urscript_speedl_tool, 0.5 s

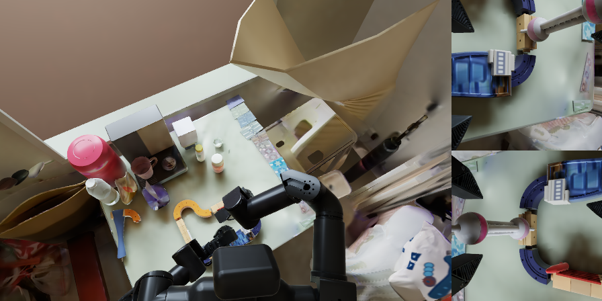R 112 1262 318, 32 93 18, -52 1 86, 71. L 40 1364 177, 56 77 31, 49 0 -87, 99. Camera 1450, -1 91 42, 100 1 0

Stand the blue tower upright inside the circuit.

speedl(in_tool([0.001, 0.000, -0.151, 0.00, 0.00, 0.00]), a=5) # right
rq_move(78) # right
speedl(in_tool([0.000, 0.000, 0.000, 0.00, 0.00, 0.00]), a=5) # left
rq_move(12) # left
